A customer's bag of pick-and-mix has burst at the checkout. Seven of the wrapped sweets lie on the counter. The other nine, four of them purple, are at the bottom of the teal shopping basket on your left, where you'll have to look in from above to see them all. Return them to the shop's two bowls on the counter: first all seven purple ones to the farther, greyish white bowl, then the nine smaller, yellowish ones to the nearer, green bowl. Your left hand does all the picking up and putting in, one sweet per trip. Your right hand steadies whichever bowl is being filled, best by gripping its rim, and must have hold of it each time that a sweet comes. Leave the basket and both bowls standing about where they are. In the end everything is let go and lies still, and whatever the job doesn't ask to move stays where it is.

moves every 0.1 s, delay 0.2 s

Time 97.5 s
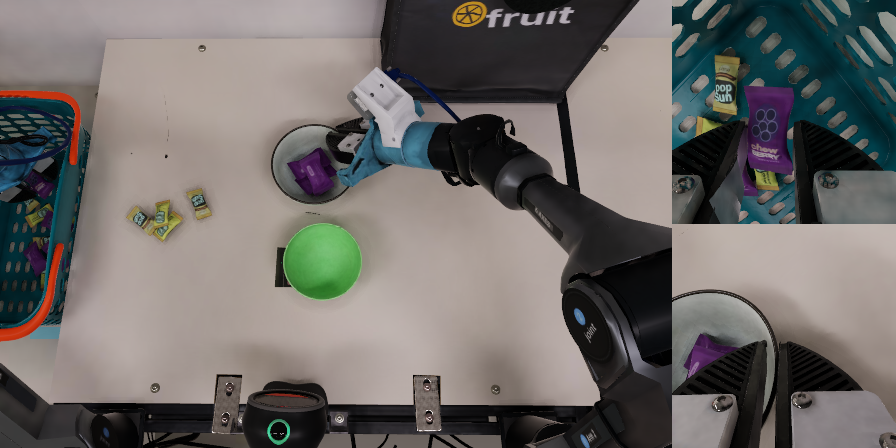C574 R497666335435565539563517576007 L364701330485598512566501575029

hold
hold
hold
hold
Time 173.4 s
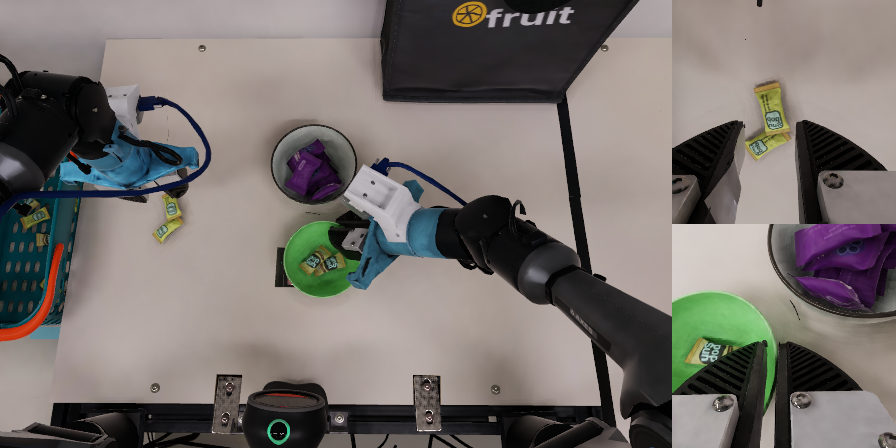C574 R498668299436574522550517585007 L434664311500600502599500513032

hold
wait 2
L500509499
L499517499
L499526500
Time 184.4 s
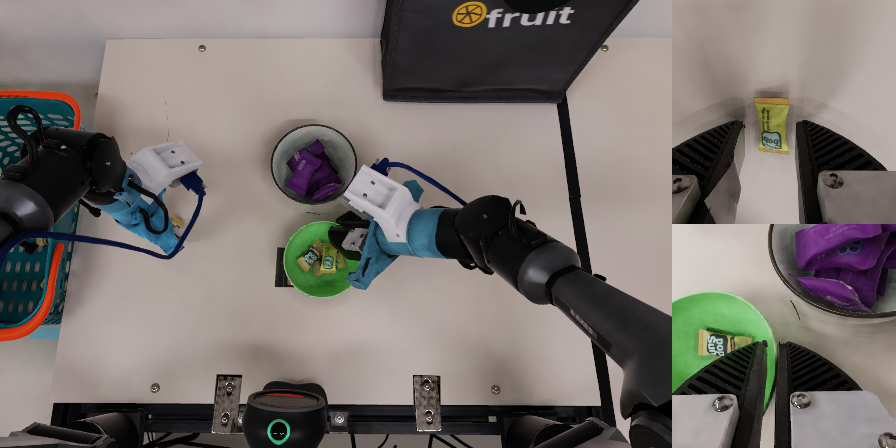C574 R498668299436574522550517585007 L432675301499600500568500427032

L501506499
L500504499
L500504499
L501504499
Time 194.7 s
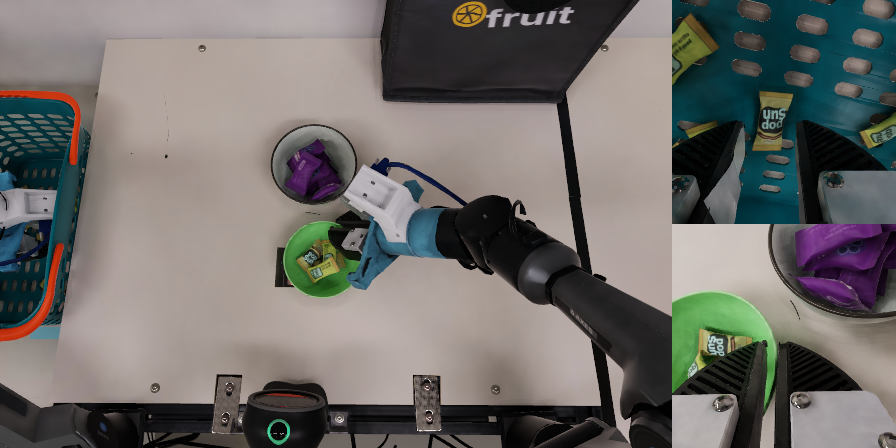C574 R498668299436574522550517585007 L365710307500600500521500402033

L502510500
L502505501
L502504501
L503504500
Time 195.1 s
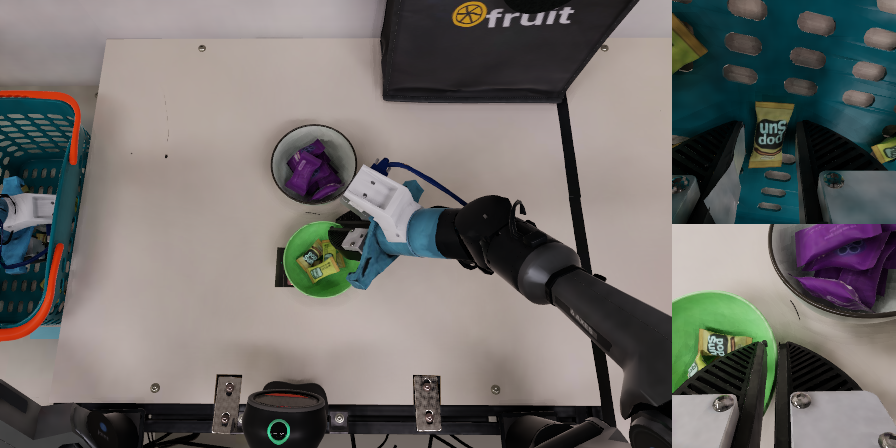C574 R498668299436574522550517585007 L365714306500600500521500402033

L503504500
L503504500
L502503500
L502503499
L502503499500500500467
L502503499500500500467
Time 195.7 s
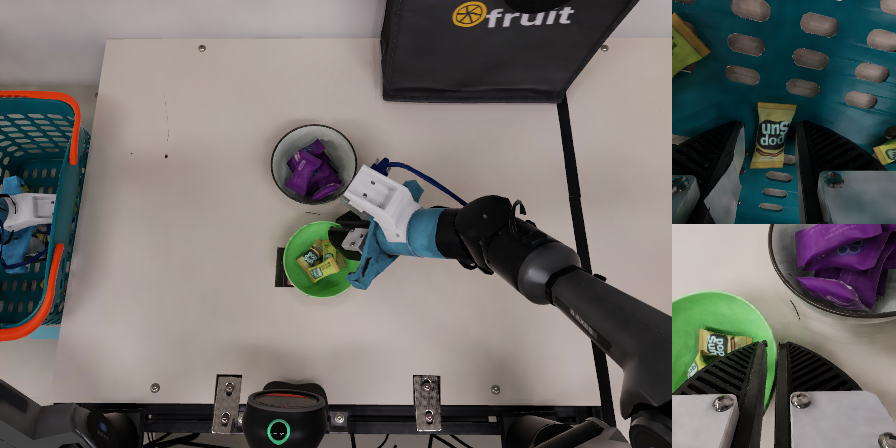C574 R498668299436574522550517585007 L365714307500600501521501402033

L502503498500499500481
L502503497499499500486
L502503497499500500486
L502503497499500500486
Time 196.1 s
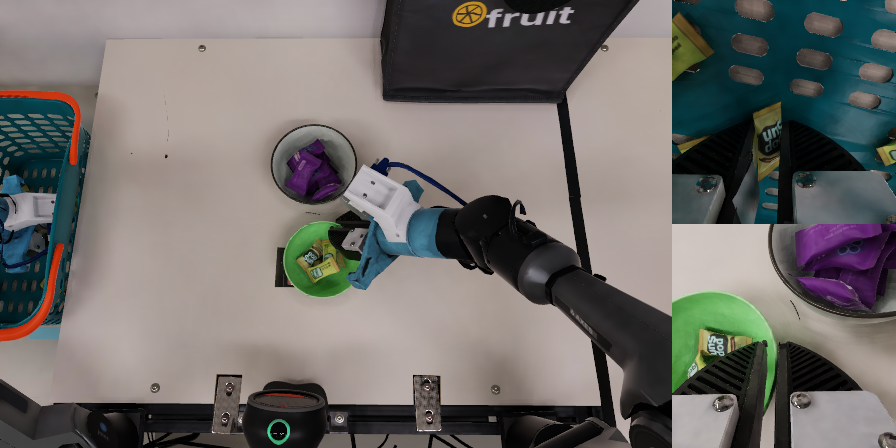C574 R498668299436574522550517585007 L365714307499600501521502402014

L503503497
L502503497
L502503497
L502503497
L502503497
L502503497
L502503497
L503503497
L502493497
L503484497
L503471496
L501459498
L499460499
L498467499
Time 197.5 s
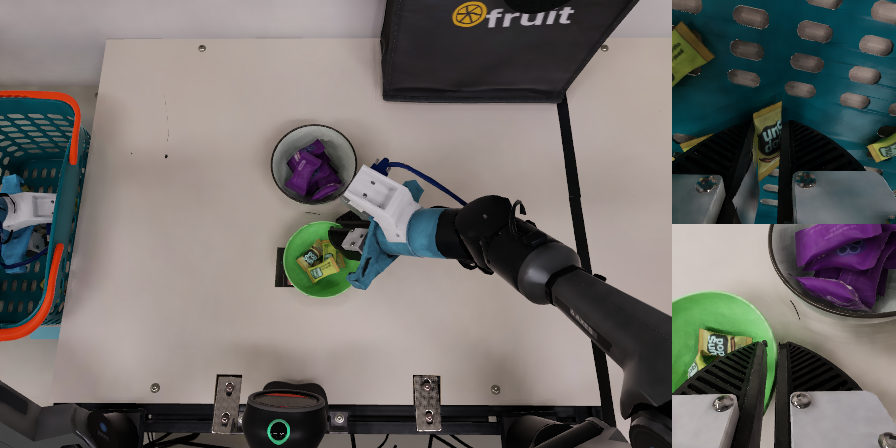C574 R498668299436574522550517585007 L366710307500600501521501402014

L498478499
L497485500
L496488502
L496489502
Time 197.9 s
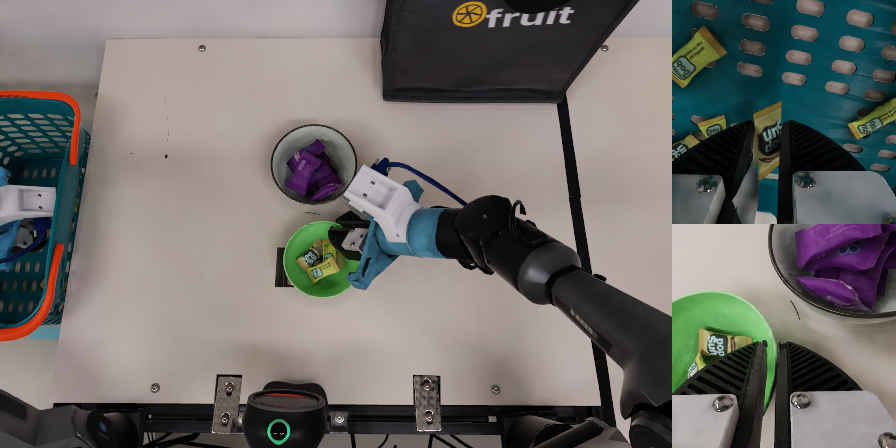C574 R498668299436574522550517585007 L366703306500600501521501402014

L496489502
L496489502
L496491502
L497494502
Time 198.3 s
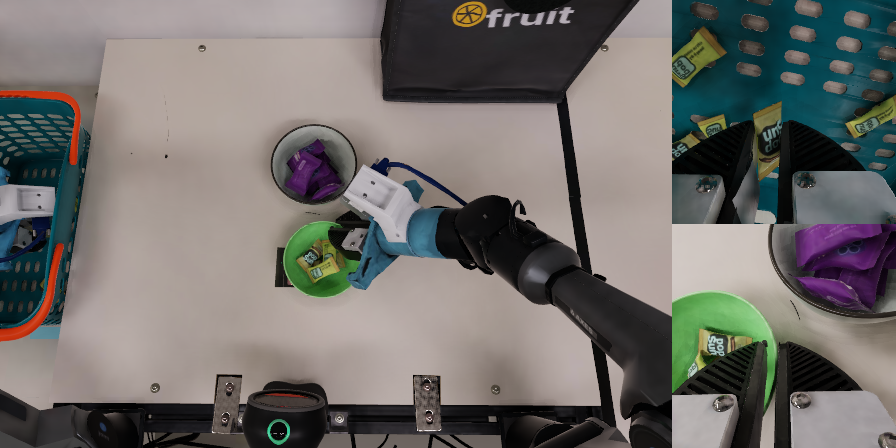C574 R498668299436574522550517585007 L366702306500600500521500402014

L498497501
hold
hold
hold
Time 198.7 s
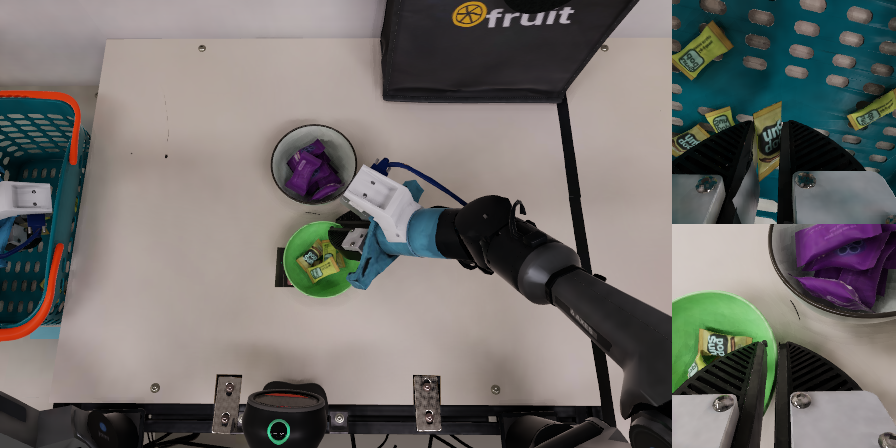C574 R498668299436574522550517585007 L365700307499600501521501402014

hold
L503488499501499498490
L505477498502498497490
L512454496505497495490
L518437494507495493490
L528428491509496492490
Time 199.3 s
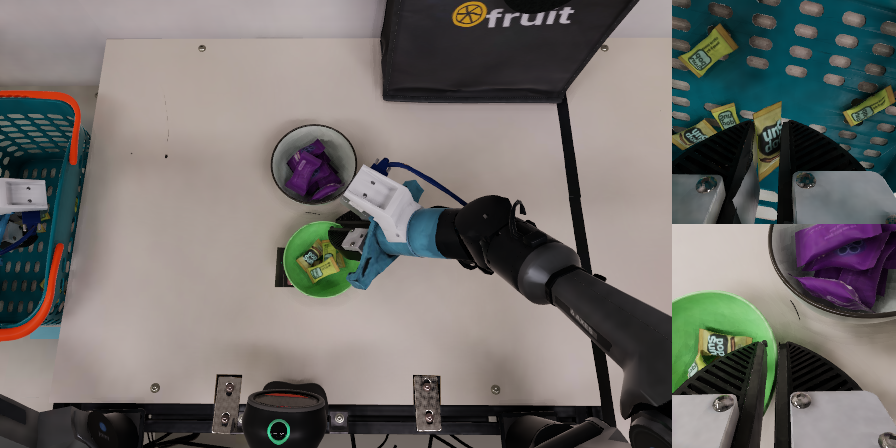C574 R498668299436574522550517585007 L366695307500600502522502403014

L535426488509496491490
L546432486510498491490
L554437486510499491490
L566450486509502491490
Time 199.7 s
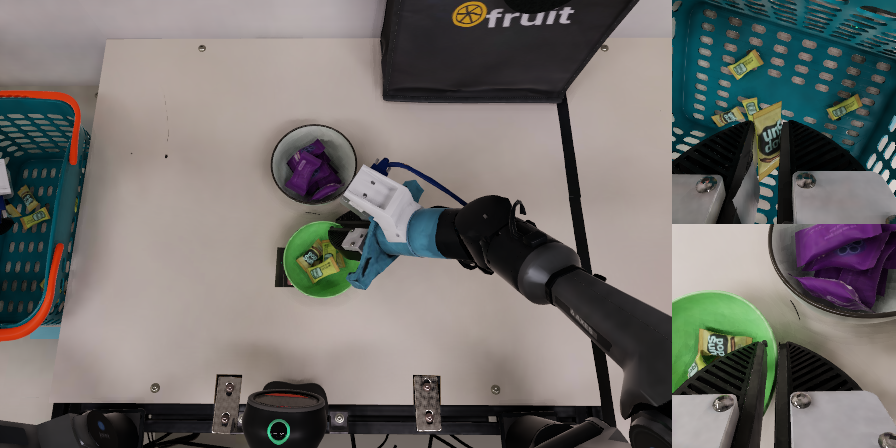C574 R498668299436574522550517585007 L373669306505599514528512405014

L576459488508503490490
L583473488506504489490
L587483488504505488490
L589492488501506487490
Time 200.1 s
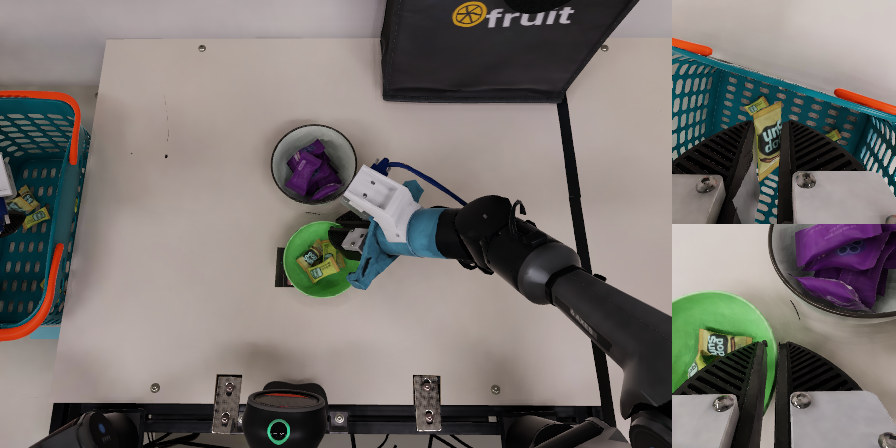C574 R498668299436574522550517585007 L394650302513596525526521406014

L589496487499507486490
L589499487497508486490
L589500486496508486490
L588500486495509486490
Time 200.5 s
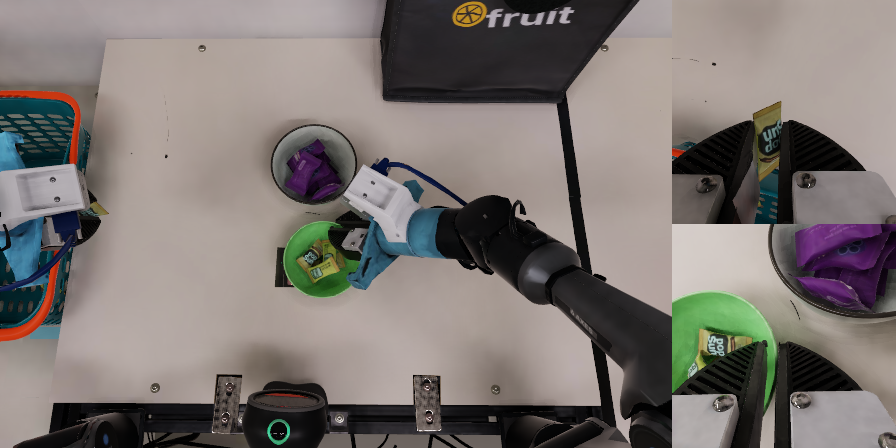C574 R498668299436574522550517585007 L423646298526593526520521404014

L588499486494509486490
L587499489494508486490
L588501490493508486490
L586505492492507487490
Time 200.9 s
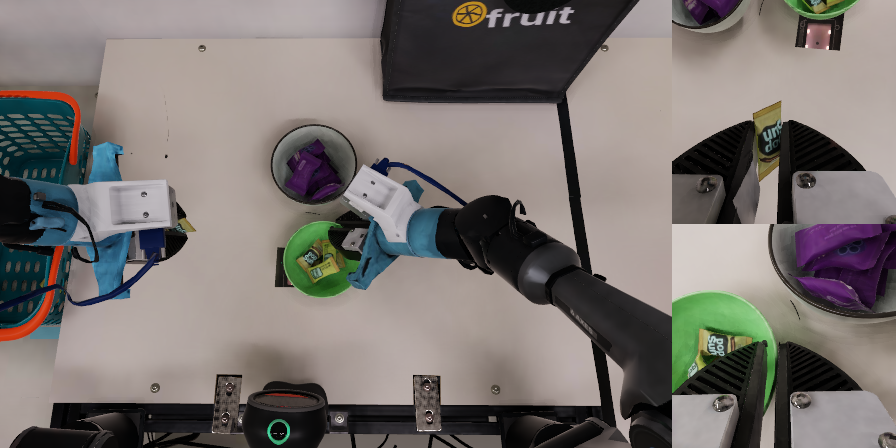C574 R498668299436574522550517585007 L452645292542589516509513401014

L585508492492507488490
L571522492491505491490
L558534492490503494490
L537544495490500497490
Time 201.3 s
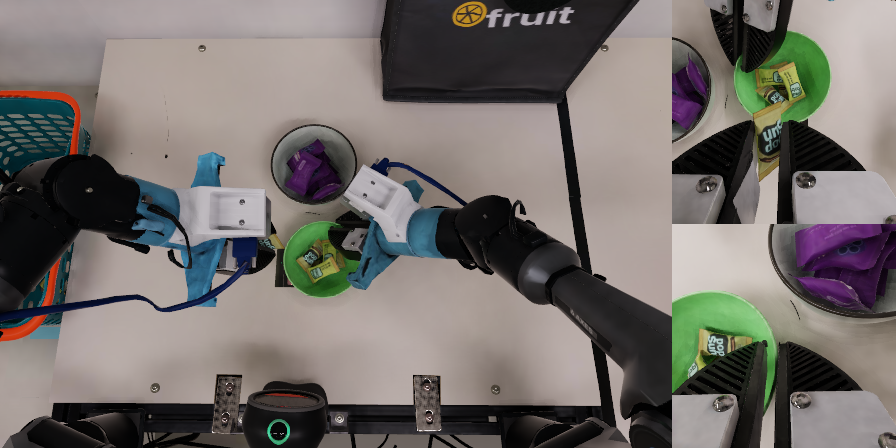C574 R498668299436574522550517585007 L479647287554584502498504400014

L523550498491499499490
L511543500493499501490
L506536501494499501490
L503522501497499501490
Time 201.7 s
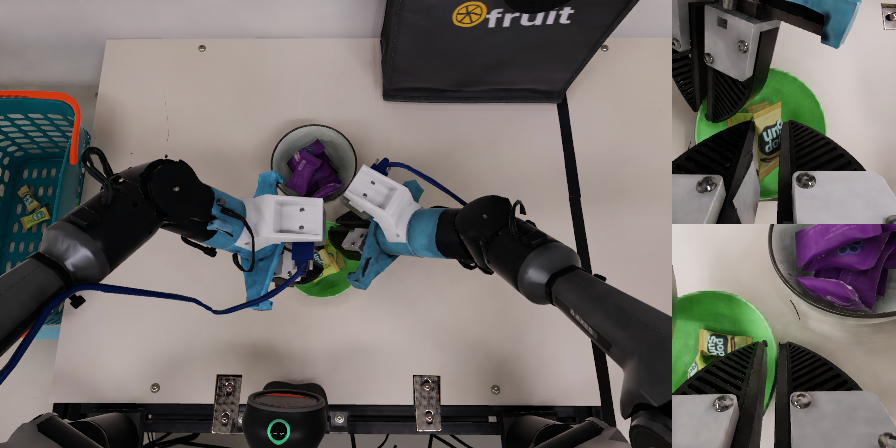C574 R498668299436574522550517585007 L491659285556582492496493400014

L502513500
L501509500
L501508500
L501508500
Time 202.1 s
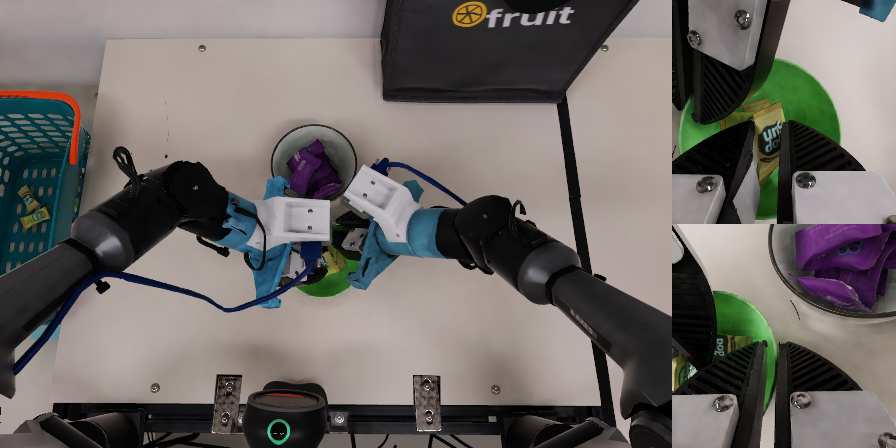C574 R498668299436574522550517585007 L492664286555583490496490401014

L501506499
L500504499
hold
hold
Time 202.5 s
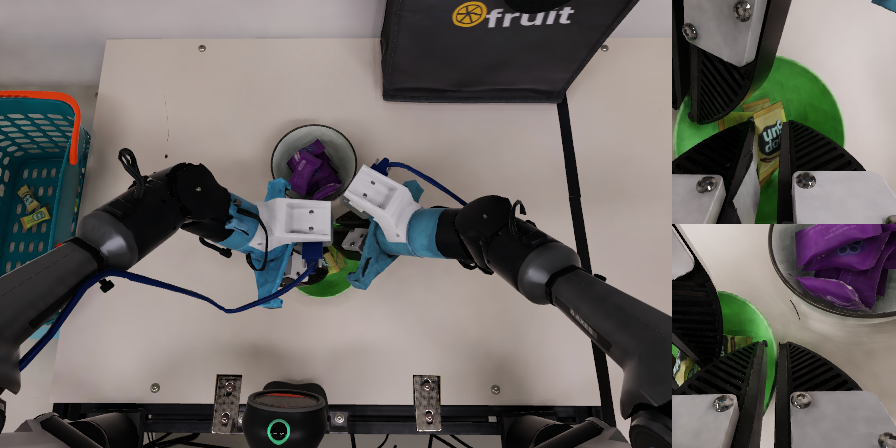C574 R498668299436574522550517585007 L492666286555583490497490401014

hold
hold
L500500500500500500519
L500500500500500500519
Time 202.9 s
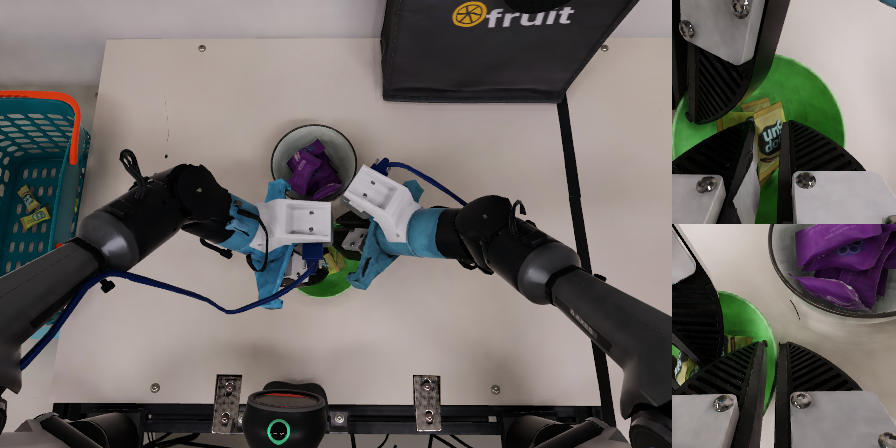C574 R498668299436574522550517585007 L492666286555583490497490401014

L500500500500500500515
hold
hold
hold
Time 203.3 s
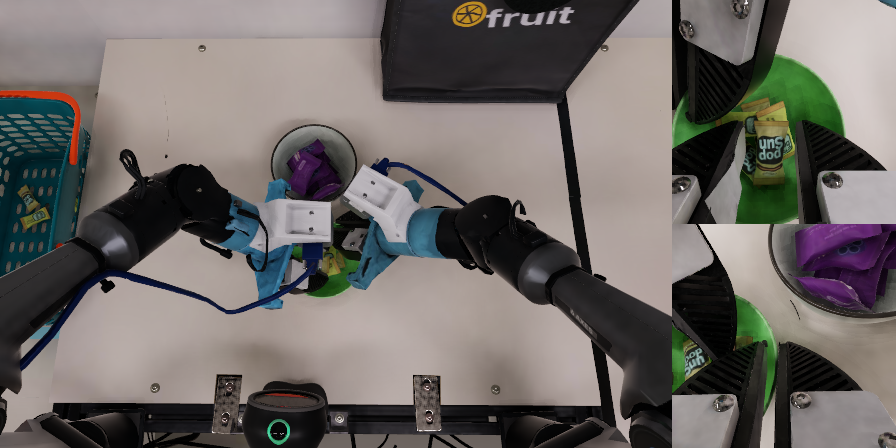C574 R498668299436574522550517585007 L492666286555583490497490401032

hold
L499488501500495499500
L498477501499489499500
L486461504498478498500
L473449508497470498500
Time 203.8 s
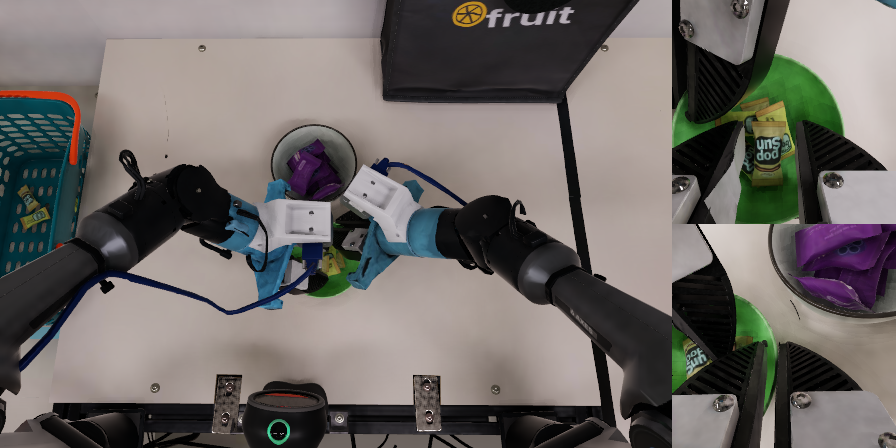C574 R498668299436574522550517585007 L492665285556582490499489401032

L451454514495464500500
L433464518492461501500
L421480518490462503500
L417489517489464503500
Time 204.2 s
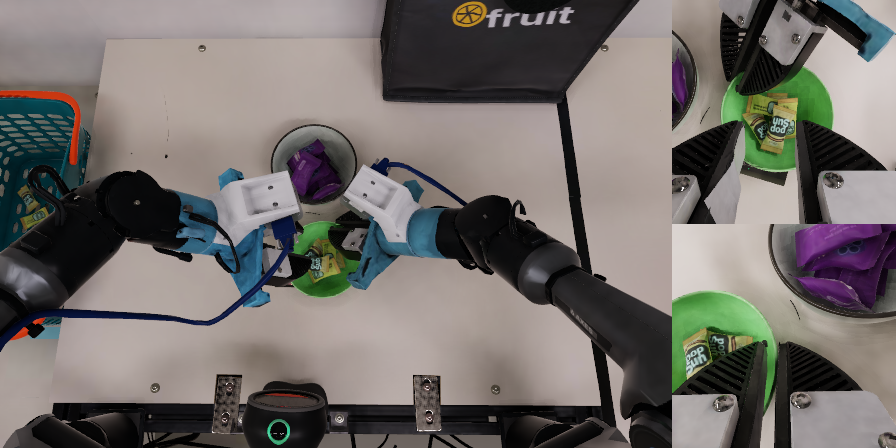C574 R498668299436574522550517585007 L483651289558581507531486406032

L416496516489465504500
L417498516489466504500
L417500516490467504500
L417499517490467504500
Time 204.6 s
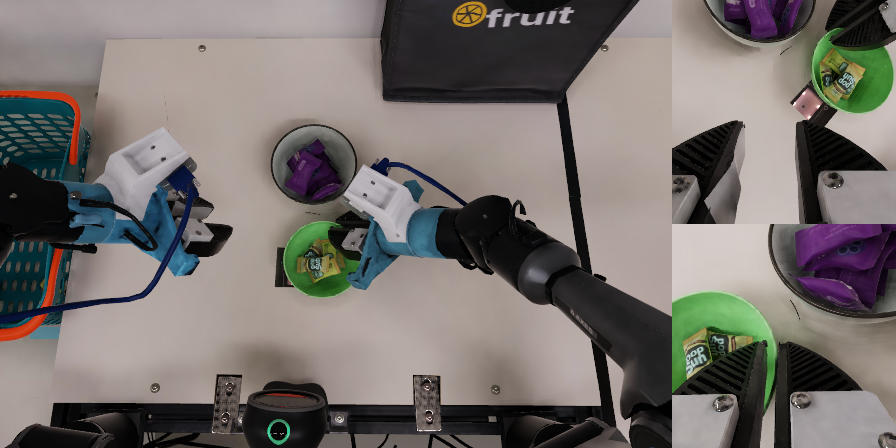C574 R498668299436574522550517585007 L456647296549584521568478430032

L416498519490468504500
L416500520490468504500
L416504519489468504500
L416506519489468504500
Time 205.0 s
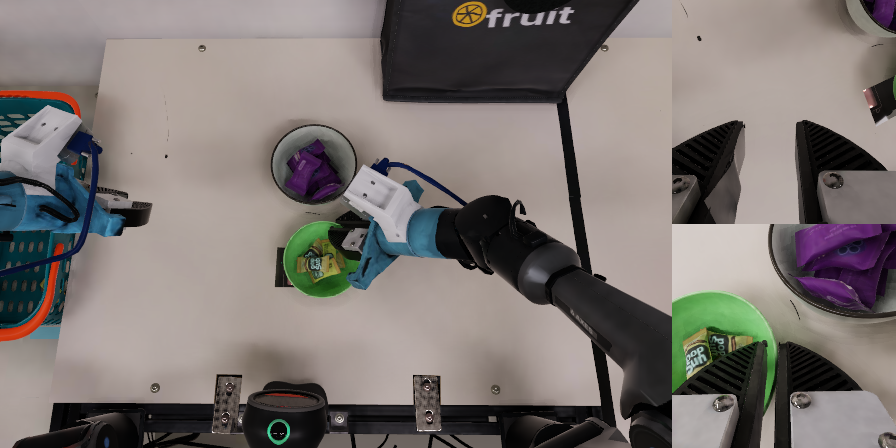C574 R498668299436574522550517585007 L429648302537589528589475463032

L418513519488467503500
L420520519487466503500
L427533520485466502500
L433544521484466503500
